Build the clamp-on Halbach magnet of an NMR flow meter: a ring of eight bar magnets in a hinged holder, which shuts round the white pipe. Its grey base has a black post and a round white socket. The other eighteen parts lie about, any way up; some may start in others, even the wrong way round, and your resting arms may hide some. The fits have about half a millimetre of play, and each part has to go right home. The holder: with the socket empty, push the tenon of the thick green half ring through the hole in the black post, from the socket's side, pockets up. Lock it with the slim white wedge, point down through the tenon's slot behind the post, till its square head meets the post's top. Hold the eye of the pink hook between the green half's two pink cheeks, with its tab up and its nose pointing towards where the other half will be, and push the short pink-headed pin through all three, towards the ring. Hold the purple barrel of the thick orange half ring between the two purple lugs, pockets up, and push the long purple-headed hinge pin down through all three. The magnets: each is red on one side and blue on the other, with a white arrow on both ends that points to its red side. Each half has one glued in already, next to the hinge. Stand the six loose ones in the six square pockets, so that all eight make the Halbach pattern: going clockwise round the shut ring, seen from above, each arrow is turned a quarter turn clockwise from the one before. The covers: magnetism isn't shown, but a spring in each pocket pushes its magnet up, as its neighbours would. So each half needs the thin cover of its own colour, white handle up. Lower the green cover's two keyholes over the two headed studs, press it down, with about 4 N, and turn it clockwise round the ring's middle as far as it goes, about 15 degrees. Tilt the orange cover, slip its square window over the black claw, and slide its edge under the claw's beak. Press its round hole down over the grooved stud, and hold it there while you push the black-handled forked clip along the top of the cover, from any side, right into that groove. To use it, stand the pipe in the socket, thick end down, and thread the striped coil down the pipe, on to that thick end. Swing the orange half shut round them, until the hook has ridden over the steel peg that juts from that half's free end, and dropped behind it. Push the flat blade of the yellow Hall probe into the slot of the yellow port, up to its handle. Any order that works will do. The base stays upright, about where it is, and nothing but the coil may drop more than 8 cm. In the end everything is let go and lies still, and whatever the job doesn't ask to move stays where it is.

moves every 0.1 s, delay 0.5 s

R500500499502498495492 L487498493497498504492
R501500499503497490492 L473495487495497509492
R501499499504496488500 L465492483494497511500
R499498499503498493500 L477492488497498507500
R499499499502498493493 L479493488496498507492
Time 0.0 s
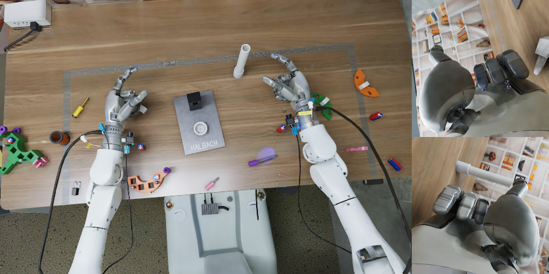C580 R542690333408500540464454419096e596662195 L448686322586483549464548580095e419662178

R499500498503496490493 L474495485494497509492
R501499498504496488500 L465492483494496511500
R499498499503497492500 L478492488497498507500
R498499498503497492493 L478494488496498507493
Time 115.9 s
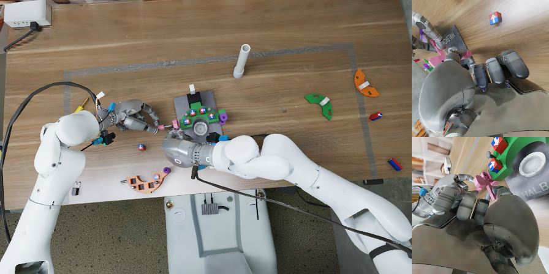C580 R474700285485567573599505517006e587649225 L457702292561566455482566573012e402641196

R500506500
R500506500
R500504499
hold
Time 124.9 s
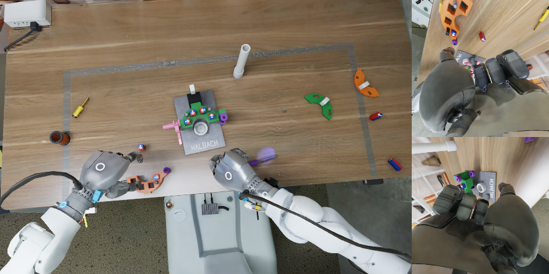C580 R512700265513587547574523437032e614654179 L445688255517599499509500600049e389626140

R514506499494512502500 L494523486502511507500
R513506499494511502500 L495522484501510506500
R513506498494511503500 L499512491500505502500
R514506499494512503500 L500504497
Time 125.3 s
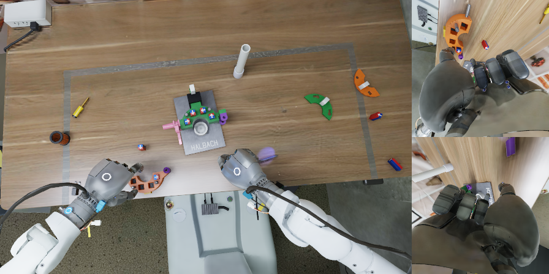C580 R517702264516591538564520426032e613655174 L442695251509600500522498597049e388624139

R514507499494512502500
R507504499496507501500
R506503500497505501500 Le502505498
R507503500497505502500 Le502505498
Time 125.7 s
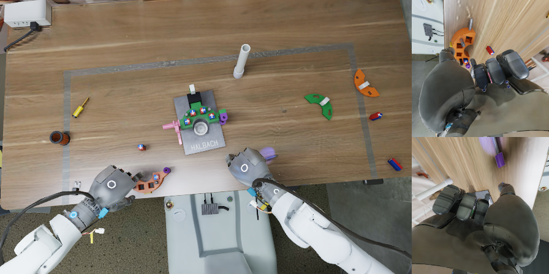C580 R523705264518595527550514415032e611657170 L439703246500600501535499594049e388622140

R508504500497506502500
R508504499497506501500
R507504499497506501500
R507504500497506501500
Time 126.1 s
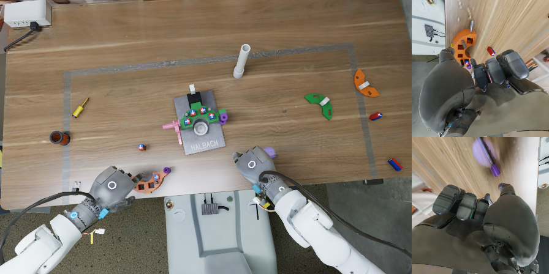C580 R526707263519597518540510409032e609658167 L439703246500600501536499593049e388622140

R505503500498504501500
R503501500
hold
hold
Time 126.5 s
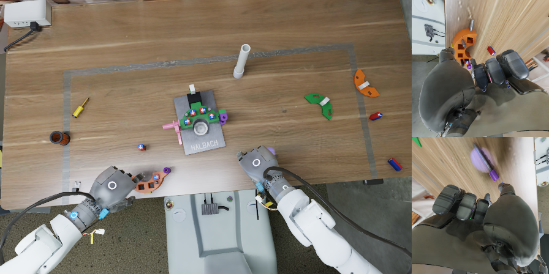C580 R529708263518597514533507406032e608659166 L440703246500600502536498593049e388623140

hold
hold
R502511502500501500500
R504520503
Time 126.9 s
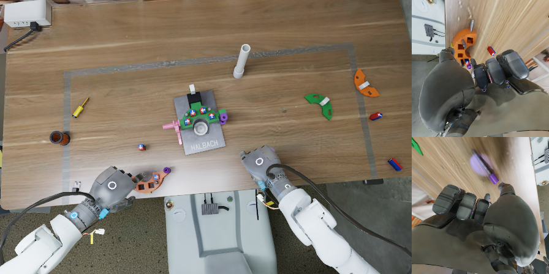C580 R531708263518598511529505404032e607659165 L440703246501600501535498594049e388623139

R506523502499502499500
R504516500
R501512500
R501511501
R502511500
R502510500
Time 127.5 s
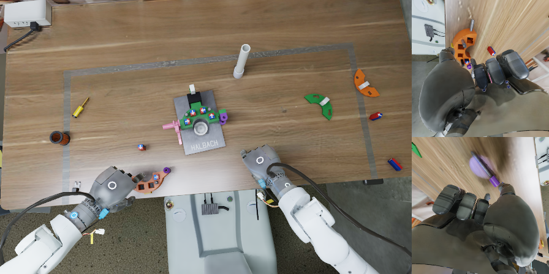C580 R532714264518598510527505404032e607660164 L440703246501600501535498593049e388623139

R500507500
R500506499
R499505500
R500504500
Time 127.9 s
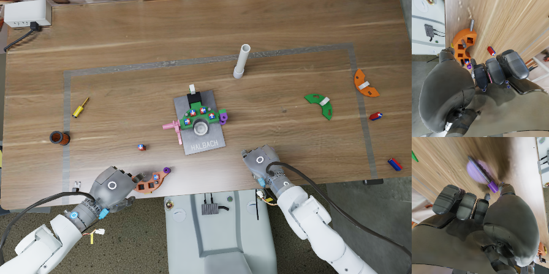C580 R533718264518598510526505404032e607660163 L440703246501600501535498593049e388623139

R500503499
R499504500500499500489
R499506500500499500489
R499504499500500500478
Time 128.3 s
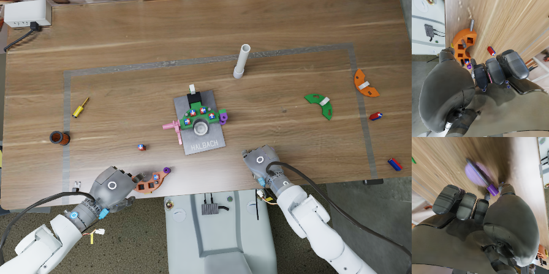C580 R534720265518598510526505404032e607660163 L440703246501600501535498593049e388623139

R500503499500500500484
R500502499500500500493
R500501499500500500493
R500501499500500500493
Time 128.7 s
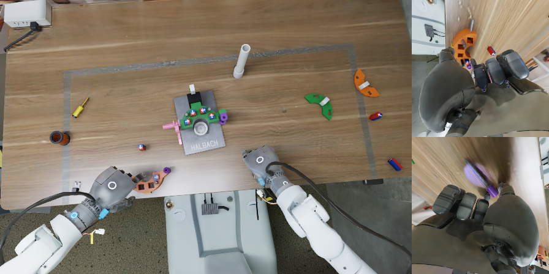C580 R533721265518598510527505404023e607660163 L440703246501600501535498593049e388623139

hold
hold
hold
hold
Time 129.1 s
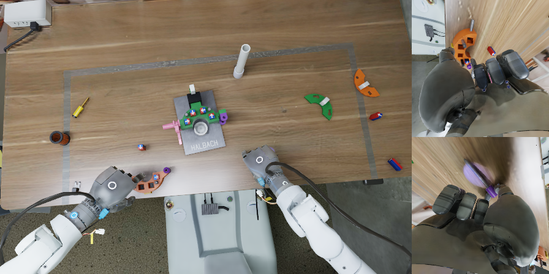C580 R533721265518598510527505404015e606660163 L440703246501600501535498593049e388623140

L499511500
L499519501500499501500
L499520500
L501515500
L500513501
L499512501
L499510501
L499508501e503507500
L500507501e503508500
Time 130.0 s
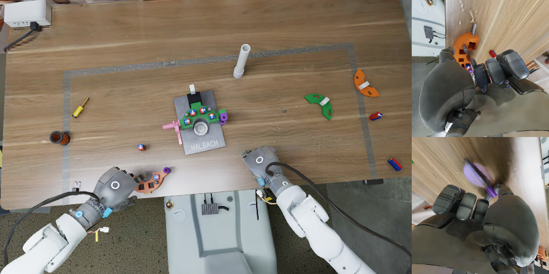C580 R533721265518598510527505404015e606660163 L439710246500600501535499594049e388625141

L500507501
L500508500
L500505500
L500502500500499500468
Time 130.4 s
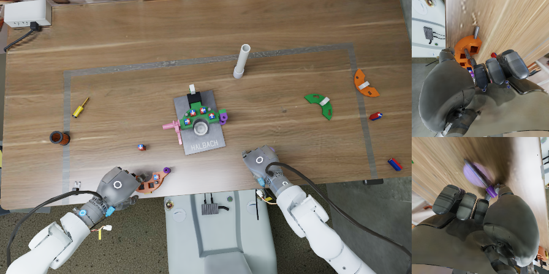C580 R533721265518598510527505404015e606660163 L439713246500600501535499594049e388626142

L499500501500499500468
L500500501500500500487
L500500501500500500490
L500500500500500500490
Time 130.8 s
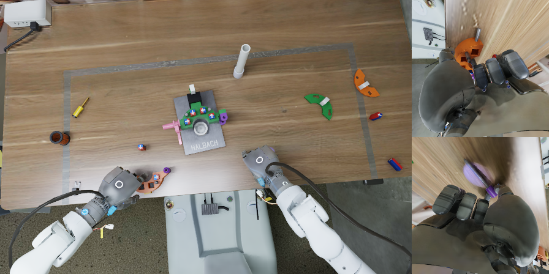C580 R533721265518598510527505404015e606660163 L439716246499600501535499594049e389628142

L499500500500500500490
hold
hold
hold
